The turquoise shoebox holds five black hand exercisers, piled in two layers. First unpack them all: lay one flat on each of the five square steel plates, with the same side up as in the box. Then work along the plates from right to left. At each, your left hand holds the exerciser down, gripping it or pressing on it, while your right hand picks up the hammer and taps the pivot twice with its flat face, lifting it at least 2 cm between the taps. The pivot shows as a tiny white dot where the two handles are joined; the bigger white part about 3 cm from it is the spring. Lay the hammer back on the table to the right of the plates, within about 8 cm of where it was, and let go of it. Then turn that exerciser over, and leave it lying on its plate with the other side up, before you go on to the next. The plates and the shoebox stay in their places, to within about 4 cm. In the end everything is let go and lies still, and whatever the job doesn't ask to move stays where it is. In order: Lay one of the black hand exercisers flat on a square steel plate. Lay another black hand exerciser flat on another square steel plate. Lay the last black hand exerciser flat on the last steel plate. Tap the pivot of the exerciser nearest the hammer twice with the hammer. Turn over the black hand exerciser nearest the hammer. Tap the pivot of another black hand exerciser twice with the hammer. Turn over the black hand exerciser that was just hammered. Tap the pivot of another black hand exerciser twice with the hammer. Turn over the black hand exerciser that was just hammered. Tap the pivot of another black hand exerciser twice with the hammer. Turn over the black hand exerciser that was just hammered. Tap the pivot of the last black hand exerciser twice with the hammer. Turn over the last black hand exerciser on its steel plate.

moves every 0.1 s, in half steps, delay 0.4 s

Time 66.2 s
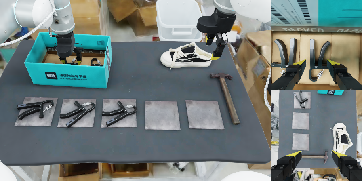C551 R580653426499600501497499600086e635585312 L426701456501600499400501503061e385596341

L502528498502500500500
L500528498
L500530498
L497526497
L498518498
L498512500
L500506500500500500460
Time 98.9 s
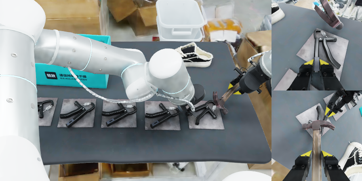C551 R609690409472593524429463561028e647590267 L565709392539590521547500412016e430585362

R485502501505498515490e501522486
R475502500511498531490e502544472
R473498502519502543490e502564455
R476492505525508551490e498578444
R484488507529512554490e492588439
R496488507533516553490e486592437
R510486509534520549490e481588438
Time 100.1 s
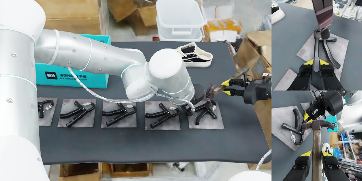C551 R599686411430547554471413539028e644617250 L565709392539590521547500412016e430585362

hold
hold
hold
R496500499
R496500499
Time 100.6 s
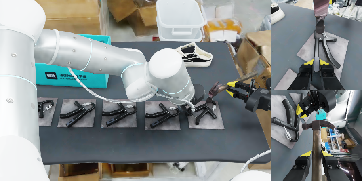C551 R604686411432529567489405531028e641626243 L565709392539590521547500412016e430585362

hold
hold
R500512498497500505490
R501522496493500511490
R505532497493502513490
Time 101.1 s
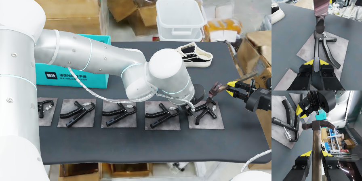C551 R604686411432529567489405531028e641626243 L565709392539590521547500412016e430585362

R507534495493502511490
R505528495494502509490
R505526497502500492490
R502526498512500476490
R494522499511500480490
R487514493503498495490
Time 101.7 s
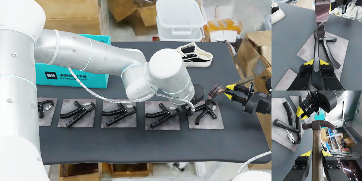C551 R604691410429526566497406534028e640630244 L565709392539590521547500412016e430585362

R491512494
R499472496491500514490e508478502
R501432496483500529490e512462501
R510444502490500516490
R515476506
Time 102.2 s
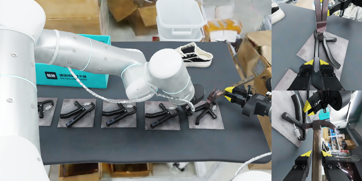C551 R604695411433530568487405529028e640631243 L565709392539590521547500412016e430585362

R504500501
R498504498
R498504498
R498504498
hold
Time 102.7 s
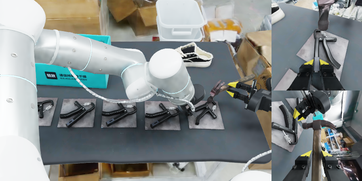C551 R604686410429526565498406535028e641626243 L565709392539590521547500412016e430585362

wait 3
R502512500
R502524502
R502532502
R500532502
R502522502
R502524502507500485490
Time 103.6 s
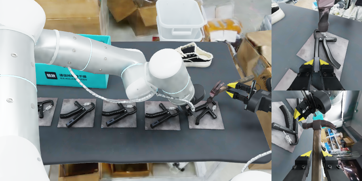C551 R604687410429526565498407536028e641626244 L565709392539590521547500412016e430585362

R502526502517500471490
R492520498510500482490
R485512494
R491468496494498509490
R495426497489498520490
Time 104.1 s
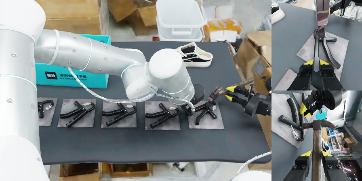C551 R605694411431528566495406534028e640629245 L565709392539590521547500412016e430585362

R514398520488506516490
R530396540486516507490e523416518
R524404549483518504490e525400533
R507412549480516508490
R505422548480518508490
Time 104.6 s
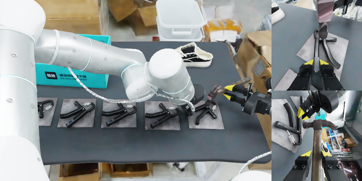C551 R603688411430528566497407536027e641625244 L565709392539590521547500412016e430585362

R513424550478520507490
R502454529461526536490
R493486511444532565490
R498508502439536576490
R509504504440538574490
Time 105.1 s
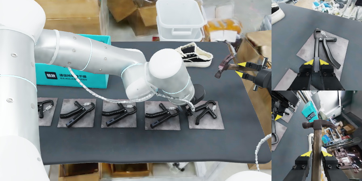C551 R611666422441535573514415551027e646603252 L565709392539590521547500412016e430585362

R511500505438540574490
R511500505438538574490
R509502504440538572490
R514504503438540574490
R512504503438538574490
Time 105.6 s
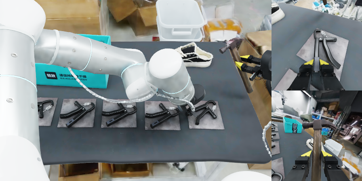C551 R610662424442536573570477567027e645583261 L565709392539590521547500412016e430585362

R514504503440538574490
R516504504466524539490
R514504503492506506490
R506500501
hold
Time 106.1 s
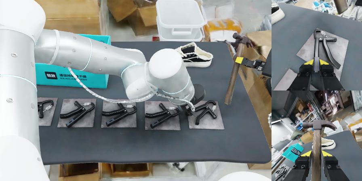C551 R609661425441536573572564526027e642569269 L565709392539590521547500412016e430585362

R503500503
R503500503
hold
hold
hold
